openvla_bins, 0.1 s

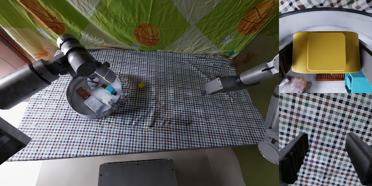R 357 -1 577, -11 27 96, 98 -11 14, 44. L -174 -88 625, 12 19 97, 82 53 -21, 63. Camera 580, 7 -46 -88

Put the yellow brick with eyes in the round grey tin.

128 128 128 128 128 128 113 128 127 127 128 128 128 151
